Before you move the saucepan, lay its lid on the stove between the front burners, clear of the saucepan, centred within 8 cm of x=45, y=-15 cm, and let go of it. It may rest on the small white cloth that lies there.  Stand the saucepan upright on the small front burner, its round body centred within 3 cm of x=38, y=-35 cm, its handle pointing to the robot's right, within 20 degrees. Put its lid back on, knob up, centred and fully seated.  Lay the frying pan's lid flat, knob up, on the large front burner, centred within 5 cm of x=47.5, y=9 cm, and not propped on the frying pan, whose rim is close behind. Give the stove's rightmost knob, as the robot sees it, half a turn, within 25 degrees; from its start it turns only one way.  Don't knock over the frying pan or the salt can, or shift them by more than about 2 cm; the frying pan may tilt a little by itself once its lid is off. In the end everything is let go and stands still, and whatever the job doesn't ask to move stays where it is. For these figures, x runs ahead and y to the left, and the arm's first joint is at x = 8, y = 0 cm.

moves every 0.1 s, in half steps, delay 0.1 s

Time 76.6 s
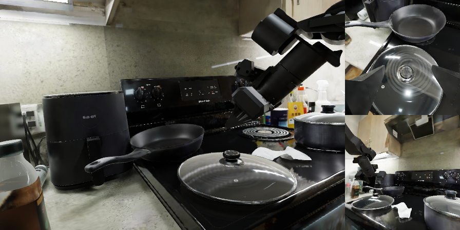C507 R538521357445569547565499576086

hold
hold
hold
hold
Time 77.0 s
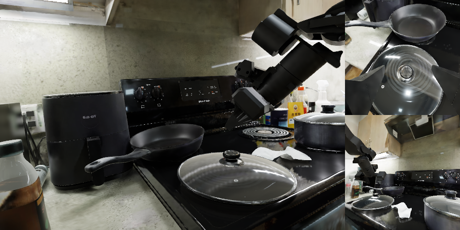C507 R538521357445569547565499576086

hold
hold
hold
hold
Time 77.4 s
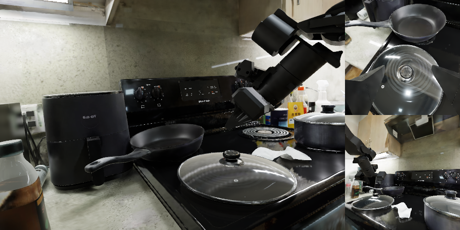C507 R538522357445569547565499576086

hold
hold
hold
hold
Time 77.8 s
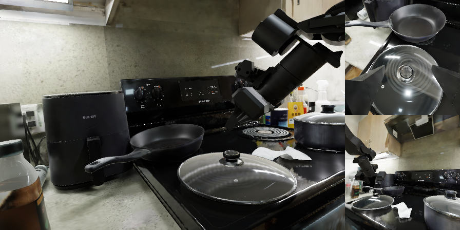C507 R538521357445569547565499576086

done
